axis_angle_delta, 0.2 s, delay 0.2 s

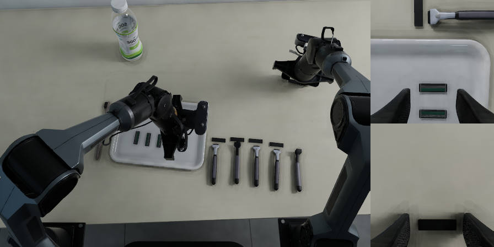R 451 -348 15, 20 -6 -98, -31 -95 -1, 55. L 262 -5 66, -3 -26 -96, -99 14 -1, 48. Camera -6 -13 863, 36 0 -93, -2 -100 -1

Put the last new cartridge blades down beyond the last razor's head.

right position: -0.1 0.0 -0.2; rotation: -0.10 0.94 0.32 0.2; gripper: 5.1
left position: 0.0 0.0 0.0; rotation: -0.71 -0.71 -0.01 0.1; gripper: 4.8
